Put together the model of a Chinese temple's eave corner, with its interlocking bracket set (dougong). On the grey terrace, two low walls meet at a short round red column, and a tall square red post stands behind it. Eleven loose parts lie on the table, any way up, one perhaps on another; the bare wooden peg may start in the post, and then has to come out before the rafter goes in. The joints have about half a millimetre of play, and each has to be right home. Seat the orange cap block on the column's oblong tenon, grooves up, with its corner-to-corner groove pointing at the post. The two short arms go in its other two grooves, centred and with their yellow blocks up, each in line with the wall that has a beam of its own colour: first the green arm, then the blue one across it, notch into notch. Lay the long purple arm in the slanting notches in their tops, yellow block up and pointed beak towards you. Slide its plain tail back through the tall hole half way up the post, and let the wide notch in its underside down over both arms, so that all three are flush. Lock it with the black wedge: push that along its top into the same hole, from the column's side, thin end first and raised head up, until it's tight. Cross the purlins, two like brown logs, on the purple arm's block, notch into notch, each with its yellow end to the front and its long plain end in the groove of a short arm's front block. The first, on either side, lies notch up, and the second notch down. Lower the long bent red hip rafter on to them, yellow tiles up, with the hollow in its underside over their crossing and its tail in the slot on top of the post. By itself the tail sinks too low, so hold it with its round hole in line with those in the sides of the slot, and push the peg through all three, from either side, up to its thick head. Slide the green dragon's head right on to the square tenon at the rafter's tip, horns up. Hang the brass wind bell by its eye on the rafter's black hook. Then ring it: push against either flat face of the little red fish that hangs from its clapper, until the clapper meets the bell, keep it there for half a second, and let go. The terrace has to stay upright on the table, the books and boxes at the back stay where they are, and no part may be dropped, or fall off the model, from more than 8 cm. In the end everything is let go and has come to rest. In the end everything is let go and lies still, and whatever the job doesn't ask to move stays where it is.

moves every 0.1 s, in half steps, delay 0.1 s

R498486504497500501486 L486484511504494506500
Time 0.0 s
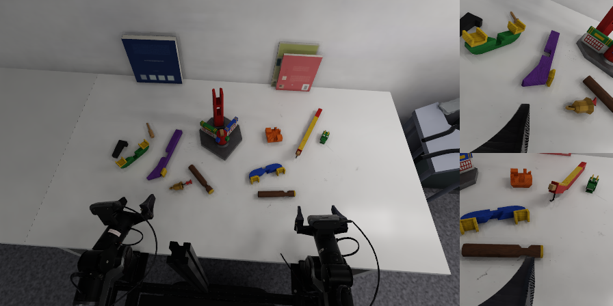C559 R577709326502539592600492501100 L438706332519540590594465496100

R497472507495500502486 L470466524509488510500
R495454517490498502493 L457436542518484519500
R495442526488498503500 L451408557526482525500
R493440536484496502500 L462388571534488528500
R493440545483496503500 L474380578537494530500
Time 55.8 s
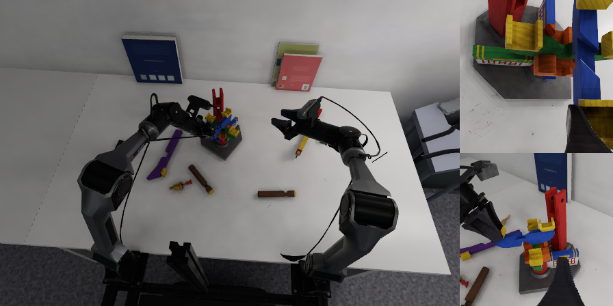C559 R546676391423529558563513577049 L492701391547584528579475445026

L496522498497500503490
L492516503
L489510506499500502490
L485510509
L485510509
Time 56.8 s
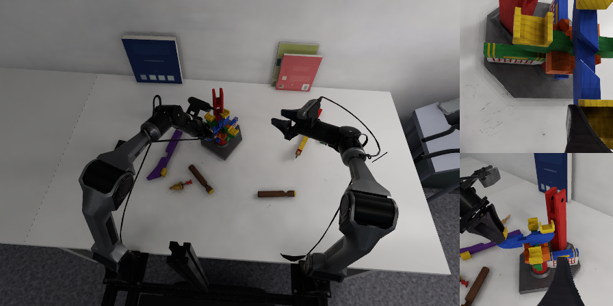C559 R546676391423529558563513577049 L490704392540586532581483444026

L503504493510500517490
L503504493510500517490
L503504493510500517490
L504502491511500516490
L506500492511500514490
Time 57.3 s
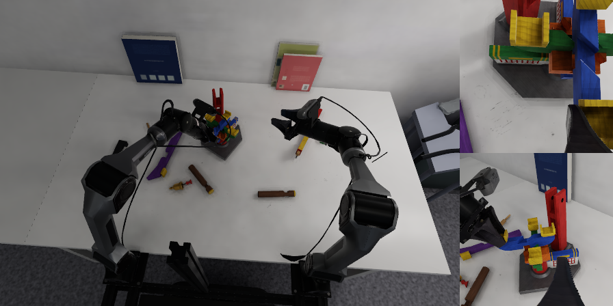C559 R546676391423529558563513577049 L491705391531587538582495443026

L505498493509500510490
L505494498507500503490
L504494500
L503500497502500501490
L503496497
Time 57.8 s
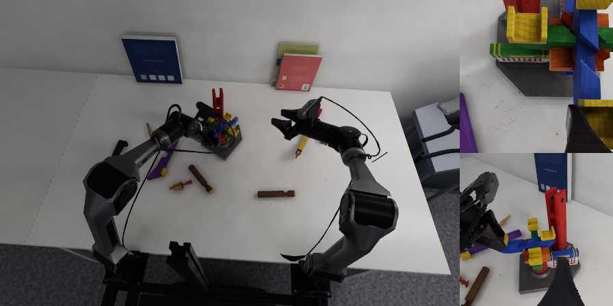C559 R546676391423529558563513577049 L491707390528587540582500443026

L503496497
L503496497
L503496497
L502496496
L503494497
L503496497
L503496499
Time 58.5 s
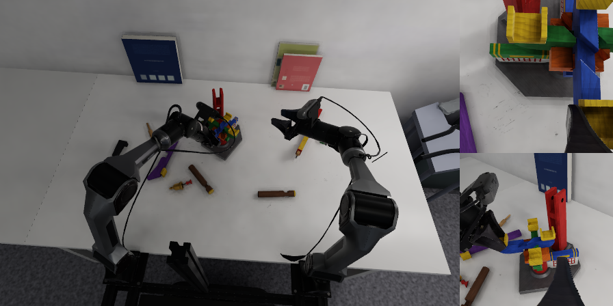C559 R546676391423529558563513577049 L492707390527588540582500443026

L501496498
L501496498
L501496498
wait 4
L499504506506500496490
L499510513510500493490
L501510513512500492490
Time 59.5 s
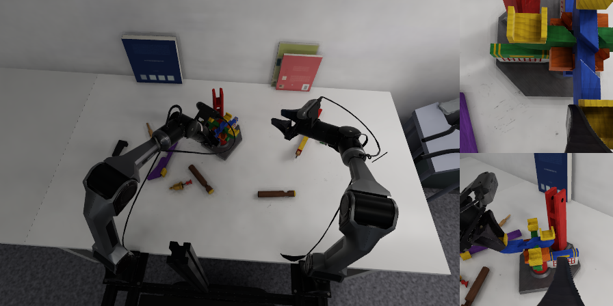C559 R546676391423529558563513577049 L492707390528587541582501443026

L502510514513498490490
L503508512511498490490
L501508512511498490490
L503510512514498489490
L504510515515498487490
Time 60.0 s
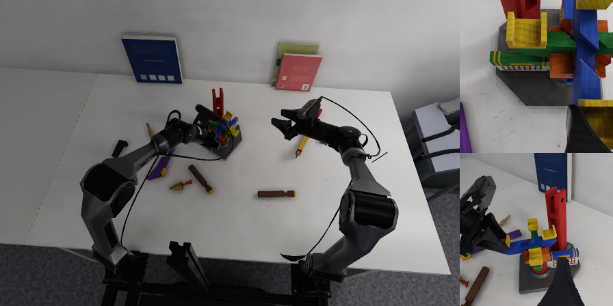C559 R546676391423529558563513577049 L492709391532582548582501443026

L506510516513498490490
L504508515510500491490
L505506513507500494490
L503506512
L505504513
